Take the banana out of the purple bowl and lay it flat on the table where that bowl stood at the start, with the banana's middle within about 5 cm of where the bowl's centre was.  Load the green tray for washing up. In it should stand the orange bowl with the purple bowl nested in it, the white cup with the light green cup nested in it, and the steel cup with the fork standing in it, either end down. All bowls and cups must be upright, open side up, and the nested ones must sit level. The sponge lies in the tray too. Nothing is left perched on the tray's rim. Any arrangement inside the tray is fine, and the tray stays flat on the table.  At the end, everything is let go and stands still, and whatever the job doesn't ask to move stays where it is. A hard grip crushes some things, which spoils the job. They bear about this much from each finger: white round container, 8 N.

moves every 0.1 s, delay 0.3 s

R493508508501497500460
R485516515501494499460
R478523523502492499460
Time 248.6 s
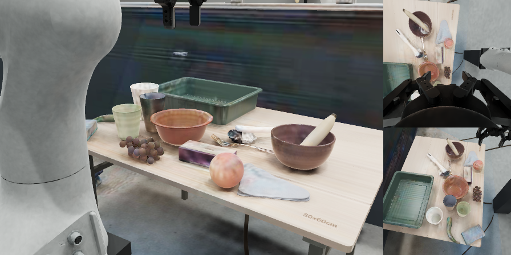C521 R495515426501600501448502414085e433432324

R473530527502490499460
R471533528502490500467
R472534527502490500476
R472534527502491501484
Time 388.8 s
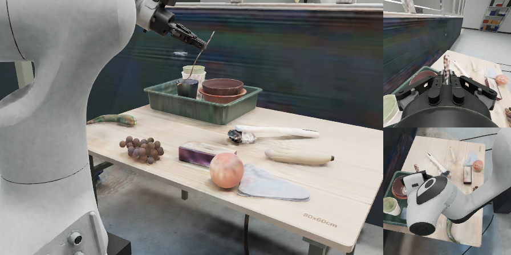C521 R508534516587546482482495402014e444454419

R501463517502502484490
R501466515502502485490
R502467512501502485490
R503468510501502485490
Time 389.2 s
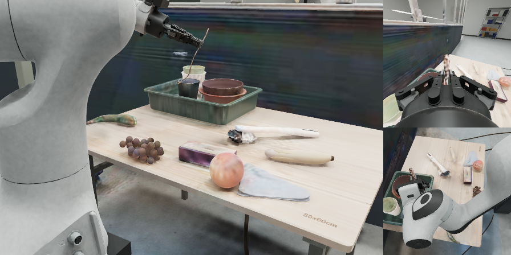C521 R505533522591538482483496402014e441461423

R503468509501502485490
R503469509502501486490
R502470509502501486490
R503469507502501487490
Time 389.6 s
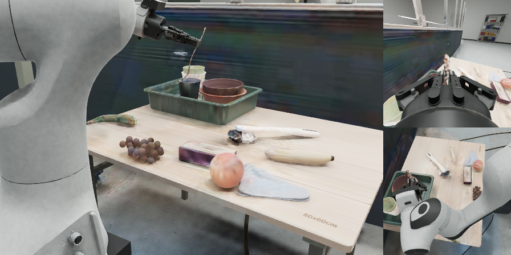C521 R503533526593532483483496402014e439467427

R503468505503502488490
R504467503503502490490
R505466501503502491490
R505465500503502491490
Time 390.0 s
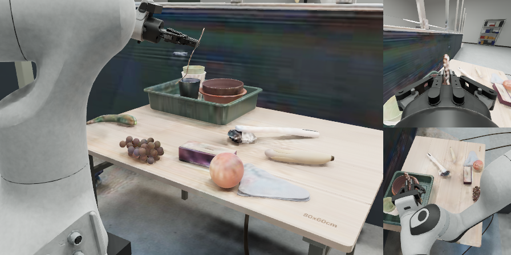C521 R503534529595527483484495401014e438471428

R506466499503502491490
R506466499503502491490
R504470498503502493490
R501479498503502495490
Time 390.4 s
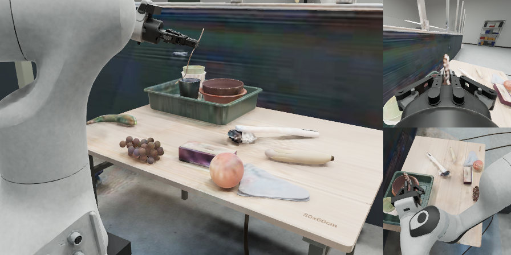C521 R503533529595525483484496401014e438473429

R499489498502501498490
R498496498
R499500498
R500501497
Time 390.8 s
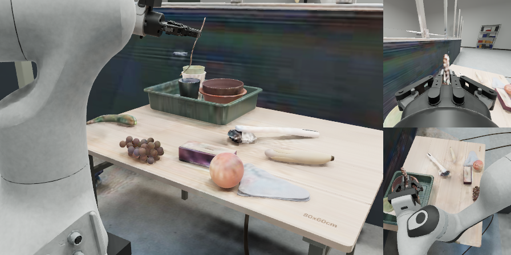C521 R504526530596519482482498402014e437473429

R501501497
R501501497
R501501498
R501501498
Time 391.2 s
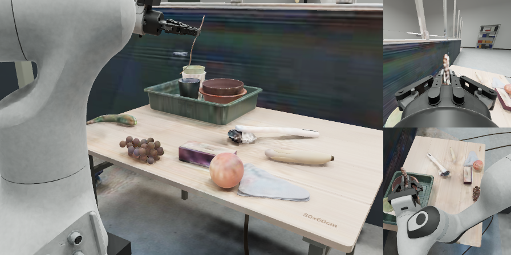C521 R504525530597519482482500402014e437472429

R501501498
hold
hold
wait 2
R499502501
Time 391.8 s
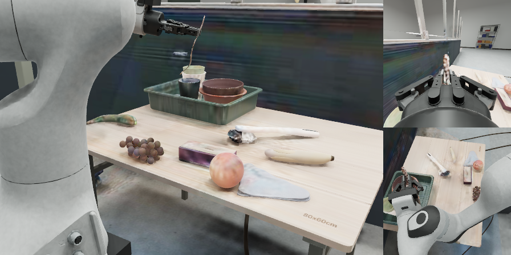C521 R504525529597519482482500402014e437472429

R499502502
R499502502
R500501502
hold
hold
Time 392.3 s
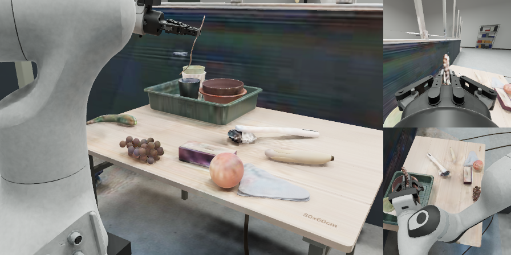C521 R504525529596519482481500402014e437472428

hold
R501512501
R501524501
R501535501
R501542501
R501543502
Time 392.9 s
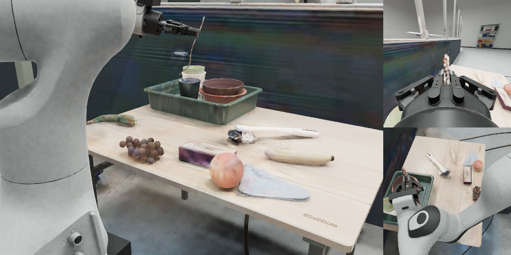C521 R504526529596520482482500402014e437472428

R501542502
R501540504
R501538504
R502533505
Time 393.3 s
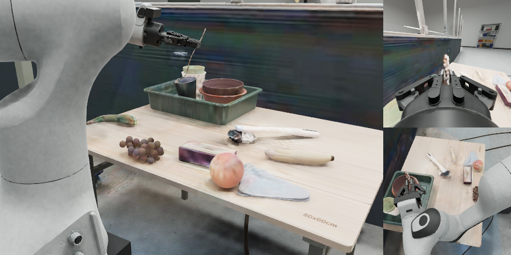C521 R504535528597519483482499402014e437475430

R502528505
R501522506
R501520506
R500519506
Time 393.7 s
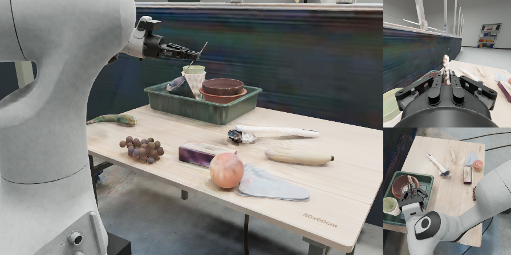C521 R504544528597519483483499401014e437479431

R500517505
R500519505
R500522504
R500523504
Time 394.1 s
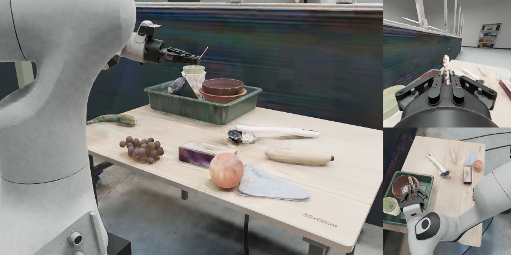C521 R504547528597519483483499401014e437481432

R500523503
R500522503
R499522503
R499521503
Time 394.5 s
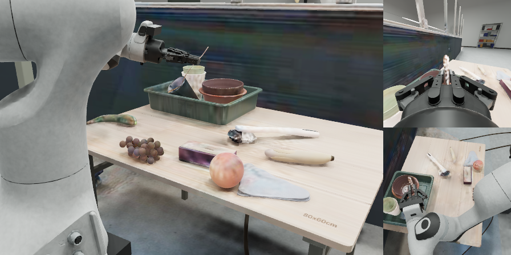C521 R504547528597519483483500401014e437481432

R499521503
R499521503
R499521503
R498520502
R497518502
R498514503
R499507504
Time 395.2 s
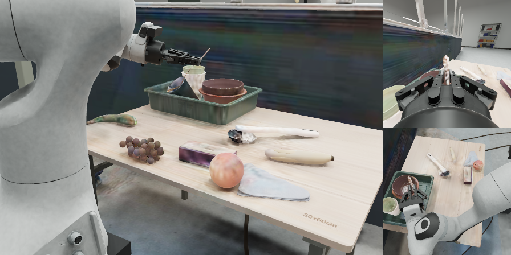C521 R504548529597518483483500401014e437482432

R499500503
R500496502
R500494500
R501494499
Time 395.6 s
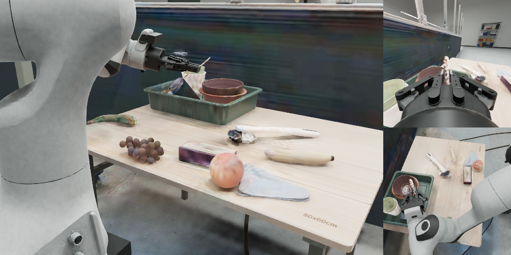C521 R504553529597519483482499402014e437486433

R501494498
R501495497
R501496497
R500496497
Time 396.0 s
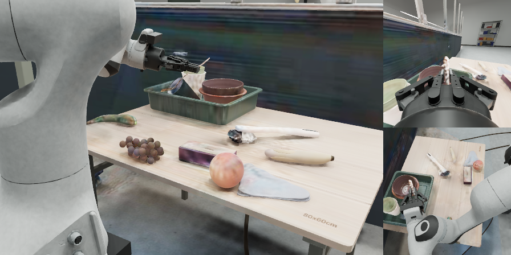C521 R504554530596520483482501402014e437487434

R500497498
R499497498
R499497499
R499498499
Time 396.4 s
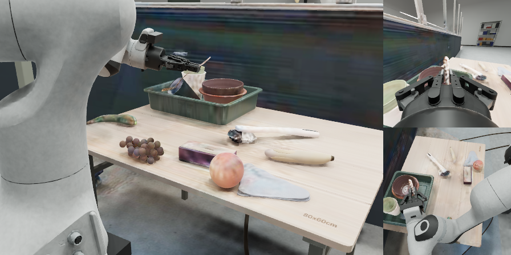C521 R504553530596520482482501402014e437487434

R499498499
R499498499500500500527
R499498499500500500527
R499498499500500500527
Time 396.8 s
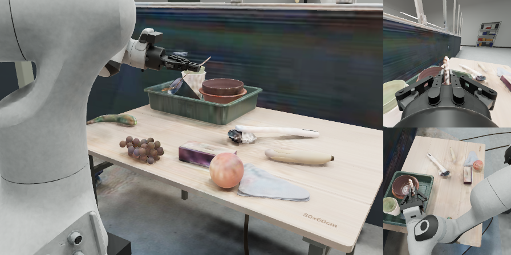C521 R504553529596519482482500402014e437487434

R499499499500500500518
R499501499500500500510
hold
R500502499
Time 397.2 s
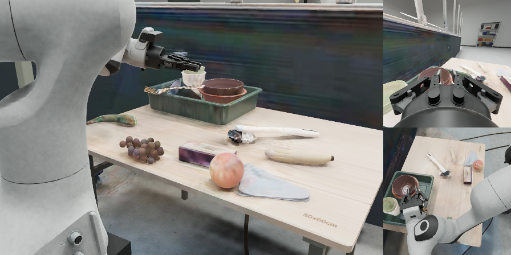C521 R504552529596519482482500402034e437487434

hold
hold
hold
hold
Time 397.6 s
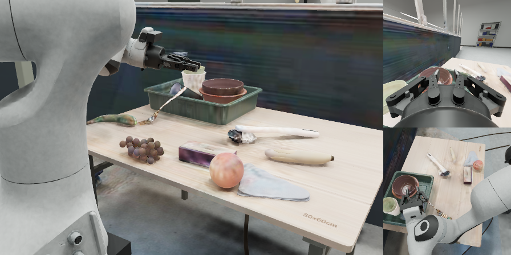C521 R504552529596519482482500402040e437487434

hold
hold
R495499501
R491498502
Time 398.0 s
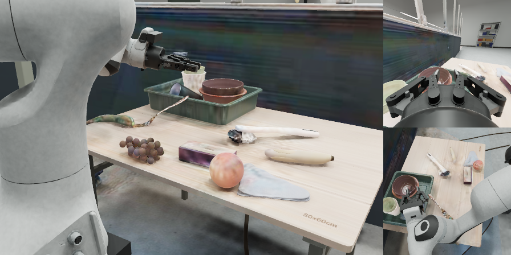C521 R504552529596519482482500402040e437487434

R483496503
R477495505
R472491506
R470487508
R469476509
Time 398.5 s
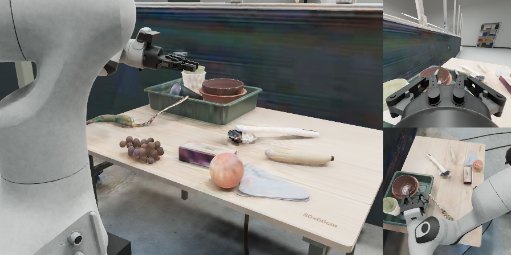C521 R501552529597519482482499402040e436487433

R468466510
R468456510
R468450510
R478464507
